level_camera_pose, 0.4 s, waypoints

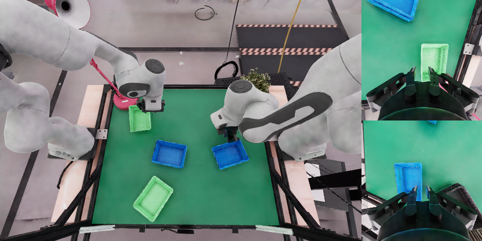R 213 811 264, 7 97 -22, -29 23 93, 25. L -167 811 408, -22 98 -4, -97 -22 -12, 35. Camera 922, -1 92 40, 100 1 0
R553703316507597478471523593025 L458703352478598496403478488035

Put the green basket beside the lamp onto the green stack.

R553703316507597478471523593026 L457715352478598496403478487035
